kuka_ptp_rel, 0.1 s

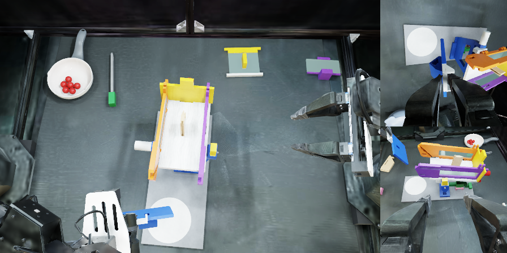R joints -10 -55 49 8 34 -8, 28 -191 305, 7 88 -48, 100 -8 0, 45. L joints -29 12 -12 21 97 145, -121 83 244, 37 -8 -92, 92 13 36, 6. Camera -173 -23 868, 35 2 -94, 2 -100 -1

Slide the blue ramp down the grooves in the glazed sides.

R: GRIP(45.1)
L: PTP_REL {A1 -0.26, A2 0.03, A3 -0.82, A4 3.12, A5 -0.49, A6 3.85}
L: GRIP(0.0)
